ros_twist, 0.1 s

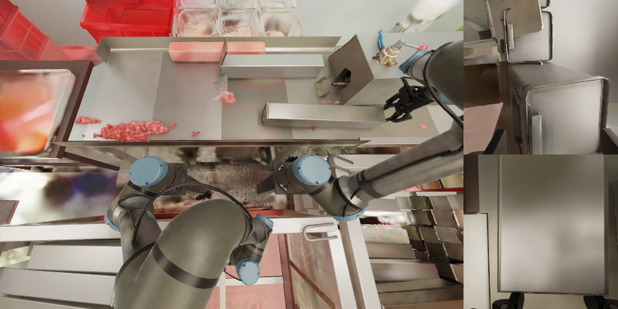R 314 -806 76, 0 19 -98, 100 -3 0, 60. L -313 222 65, 4 99 13, 0 -13 99, 87. Camera -112 -1 768, 30 -1 -95, -1 -100 1

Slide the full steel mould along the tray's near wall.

right_twist: {linear: {x: -0.001, y: 0.029, z: 0.000}, angular: {x: 0.00, y: 0.00, z: 0.00}}
right_gripper: {position: 0.061}
left_twist: {linear: {x: -0.004, y: -0.063, z: 0.011}, angular: {x: 0.00, y: 0.00, z: 0.00}}
left_gripper: {position: 0.088}
